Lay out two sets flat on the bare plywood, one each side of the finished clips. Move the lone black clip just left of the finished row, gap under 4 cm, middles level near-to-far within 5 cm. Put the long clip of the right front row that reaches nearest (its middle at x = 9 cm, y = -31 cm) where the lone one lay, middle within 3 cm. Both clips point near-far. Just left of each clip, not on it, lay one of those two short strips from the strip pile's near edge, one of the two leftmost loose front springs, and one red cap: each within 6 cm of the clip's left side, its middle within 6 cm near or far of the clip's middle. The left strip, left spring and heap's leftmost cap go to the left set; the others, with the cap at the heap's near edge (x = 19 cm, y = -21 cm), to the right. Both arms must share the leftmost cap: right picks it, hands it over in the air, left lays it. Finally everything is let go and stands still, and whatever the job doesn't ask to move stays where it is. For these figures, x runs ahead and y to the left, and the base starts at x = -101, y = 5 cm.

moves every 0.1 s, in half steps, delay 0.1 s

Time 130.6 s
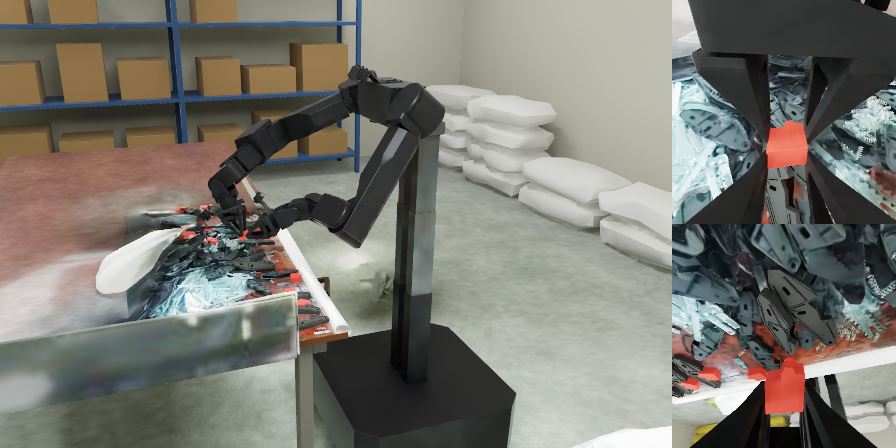C520 R425667687534594496511500599029e437594748 L429667687414550509510501599028e503628621

L500498500500500500504
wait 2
R500500500500502500531
R500500500500502500531
R501500498501500498521
hold
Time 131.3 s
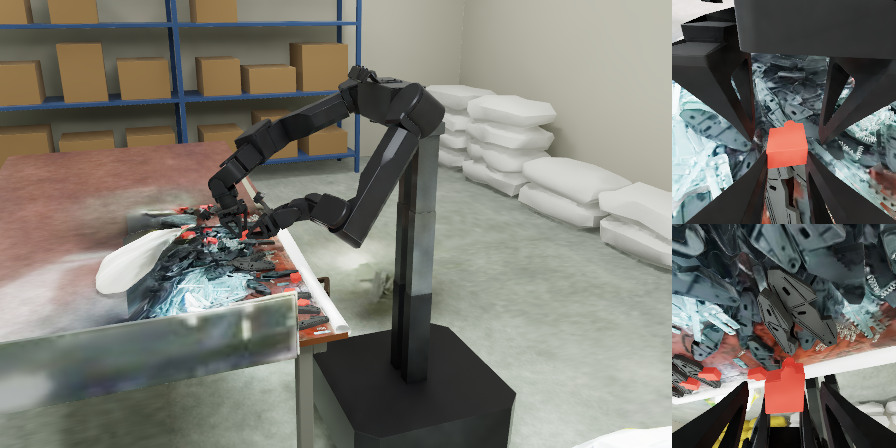C520 R425667687534594496511500599057e437594748 L429667687414550509510501599028e503628621

hold
hold
hold
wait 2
R493484502
R489468502
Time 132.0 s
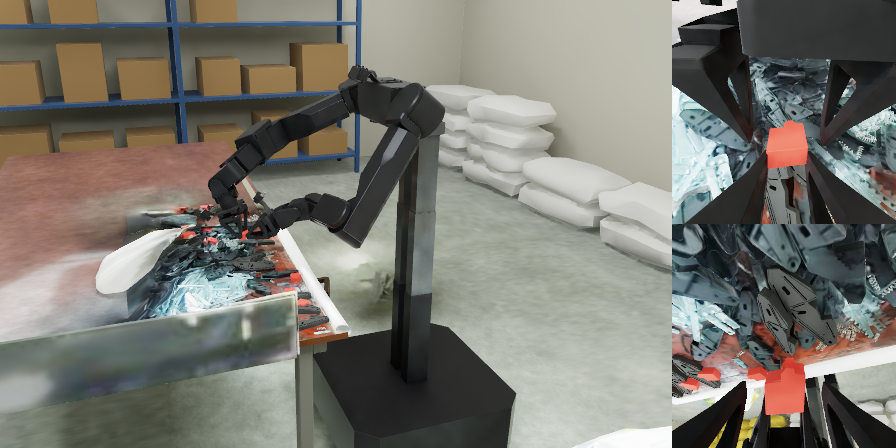C520 R425667687535594497511499599058e436593748 L429667687414550509510501599028e503628620

R481458506499500504500 L526498486
R482458511499498504500 L553496474500498500500
R489472519499494504500 L560504455501496498500
R491484525498492506500 L554516442501496496500
R496490524499492504500e493474525 L542514434501494498500
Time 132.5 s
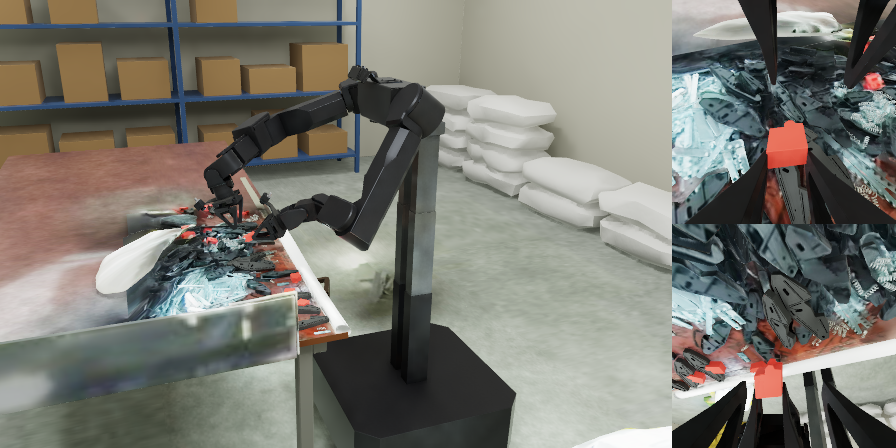C520 R421659689532595497509501600058e435587750 L436668679413550506507501600028e509628615

R500494517499494502500e494474517 L529506453
R493490519500494506500 L527506452503496499500
R495494520498494506500 L530504449503494499500
R498498525501492504500 L538512426501490496500
R499498521501494504500 L529510447501494498500e555500468
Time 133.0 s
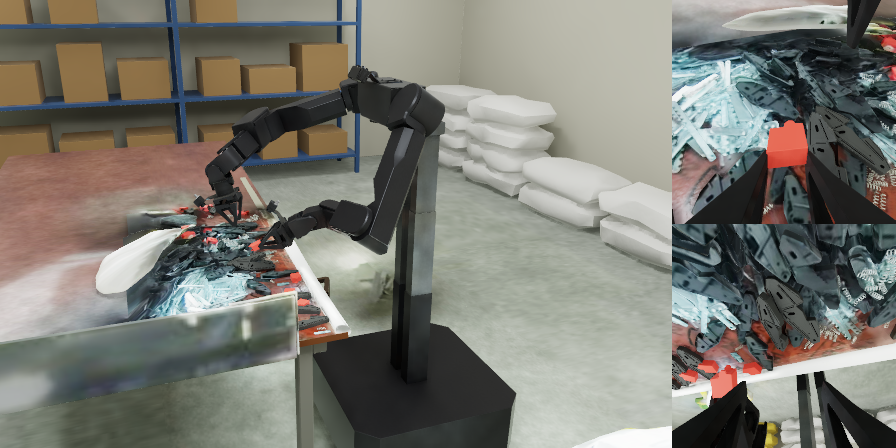C520 R421658691529596497504502600058e434584753 L442669667413550502503500600028e518628606

R499496516501494504500 L528506450501494498500e554500472
R498496518498492506500 L534506446503494499500
R496496524498492506500 L538508428501492498500
R499498521499496504500 L529508440499492497500
R498498518501494504500 L527506452501494498500
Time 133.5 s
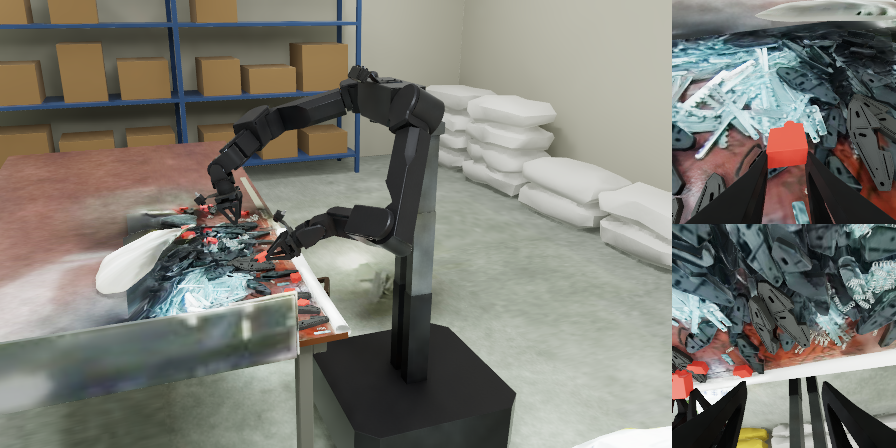C520 R420658695526597498500502600058e433584756 L448672652414551496496501600028e530626598

R500498517500492506500 L530504451502496501500
R498498523500492506500 L538508433501494498500
R499498521499494504500 L532510439499492497500
R497498520501494504500 L527504446500494500500e549488481
R498498518500492506500 L529506447503494499500
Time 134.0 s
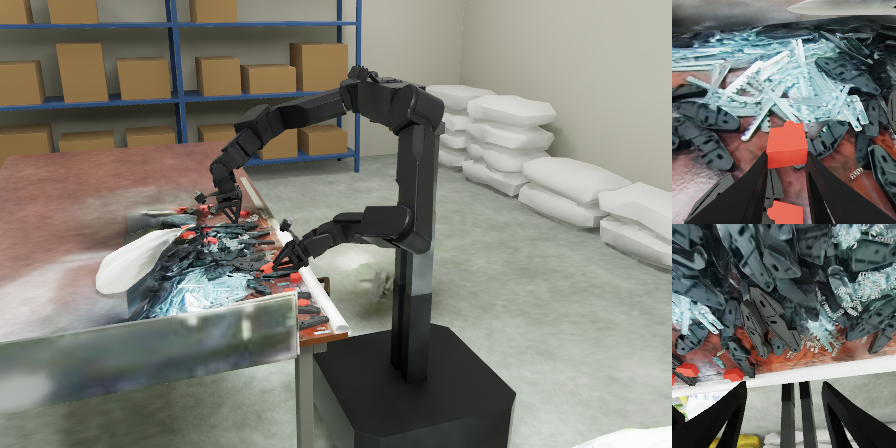C520 R419659698522597499495502600058e433583760 L454673639414551493492501600028e540622592

R498498523500492506500 L538512428501490496500
R500496519499496504500 L530508438497492497500
R498496518499496504500 L526508443496492499500
R498498518498492506500 L528512442500494500500
R498498523500492506500 L538516426499492496500
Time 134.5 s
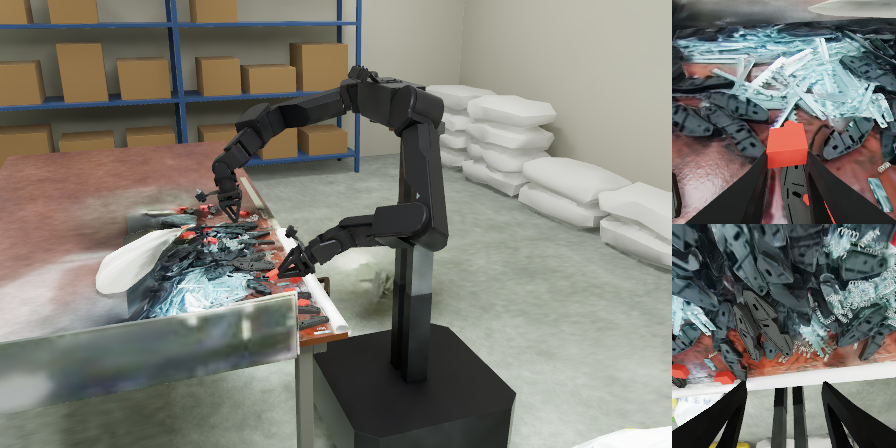C520 R419659701519598499490502599058e433583763 L459674628414550490488498599028e549618588

R501498522501494504500 L532514426495490496500
R500496517499494504500 L528512431495490496500e538480488
R498496518498492506500 L530516436499492496500
R496496524500492506500 L538520420499490496500
R499496521501496504500 L532514426495492496500
